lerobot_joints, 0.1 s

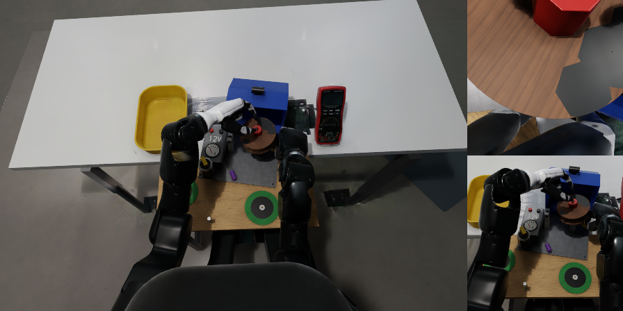R joints -42 11 -15 2 -101 11 55, 533 -114 57, 26 29 -92, 95 -24 19, 0, tips -6 97 165, -5 126 173, -16 96 119, -34 97 119, -51 98 109. L joints -62 0 4 18 50 17 -64, 539 -47 182, -17 -73 -66, 97 -24 2, 26, tips -14 94 170, -15 145 177, 1 103 121, 22 107 121, 38 109 117. Camera 154 -11 853, 40 3 -91, -2 -100 -5
{"right_j1.pos": -41.6, "right_j2.pos": 11.3, "right_j3.pos": -14.9, "right_j4.pos": 1.6, "right_j5.pos": -101.5, "right_j6.pos": 10.6, "right_j7.pos": 54.6, "right_grip.pos": 0, "right_thumb_x.pos": -5.5, "right_thumb_y.pos": 97.1, "right_thumb_z.pos": 165.1, "right_index_x.pos": -5.5, "right_index_y.pos": 126.3, "right_index_z.pos": 173.1, "right_middle_x.pos": -16.3, "right_middle_y.pos": 96.4, "right_middle_z.pos": 119.1, "right_ring_x.pos": -33.9, "right_ring_y.pos": 97.2, "right_ring_z.pos": 118.6, "right_little_x.pos": -50.8, "right_little_y.pos": 97.6, "right_little_z.pos": 108.6, "left_j1.pos": -61.8, "left_j2.pos": 0.2, "left_j3.pos": 4.0, "left_j4.pos": 17.7, "left_j5.pos": 50.0, "left_j6.pos": 16.7, "left_j7.pos": -63.8, "left_grip.pos": 27, "left_thumb_x.pos": -13.7, "left_thumb_y.pos": 94.0, "left_thumb_z.pos": 169.6, "left_index_x.pos": -14.7, "left_index_y.pos": 145.4, "left_index_z.pos": 176.6, "left_middle_x.pos": 1.1, "left_middle_y.pos": 103.1, "left_middle_z.pos": 121.5, "left_ring_x.pos": 21.8, "left_ring_y.pos": 106.9, "left_ring_z.pos": 120.9, "left_little_x.pos": 37.6, "left_little_y.pos": 109.4, "left_little_z.pos": 117.4}

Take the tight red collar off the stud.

{"right_j1.pos": -41.7, "right_j2.pos": 11.3, "right_j3.pos": -15.1, "right_j4.pos": 2.2, "right_j5.pos": -101.5, "right_j6.pos": 10.7, "right_j7.pos": 55.3, "right_grip.pos": 0, "right_thumb_x.pos": -5.5, "right_thumb_y.pos": 97.1, "right_thumb_z.pos": 165.1, "right_index_x.pos": -5.5, "right_index_y.pos": 126.3, "right_index_z.pos": 173.1, "right_middle_x.pos": -16.3, "right_middle_y.pos": 96.4, "right_middle_z.pos": 119.1, "right_ring_x.pos": -33.9, "right_ring_y.pos": 97.2, "right_ring_z.pos": 118.6, "right_little_x.pos": -50.8, "right_little_y.pos": 97.6, "right_little_z.pos": 108.6, "left_j1.pos": -61.4, "left_j2.pos": 0.1, "left_j3.pos": 4.4, "left_j4.pos": 18.2, "left_j5.pos": 49.7, "left_j6.pos": 16.2, "left_j7.pos": -63.1, "left_grip.pos": 34, "left_thumb_x.pos": -13.7, "left_thumb_y.pos": 94.0, "left_thumb_z.pos": 169.6, "left_index_x.pos": -14.7, "left_index_y.pos": 145.3, "left_index_z.pos": 176.6, "left_middle_x.pos": 1.1, "left_middle_y.pos": 103.1, "left_middle_z.pos": 121.5, "left_ring_x.pos": 21.8, "left_ring_y.pos": 106.9, "left_ring_z.pos": 120.9, "left_little_x.pos": 37.6, "left_little_y.pos": 109.4, "left_little_z.pos": 117.4}
